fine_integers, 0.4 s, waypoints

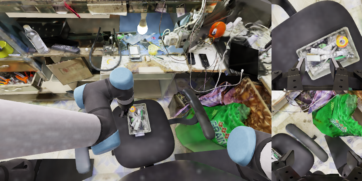R 325 -474 314, -3 -1 -100, -64 -76 2, 85. L 276 53 -22, -2 -3 -100, 94 -35 0, 41. Camera 53 38 561, 51 -5 -86, -5 -100 3
32528,-47355,31438,29358,-10729,-437,8494,27577,5343,-2233,25655,17841,-468,4131

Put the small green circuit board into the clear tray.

32525,-47354,31433,29358,-10728,-439,8497,27366,5589,-1713,25714,17912,-314,4145
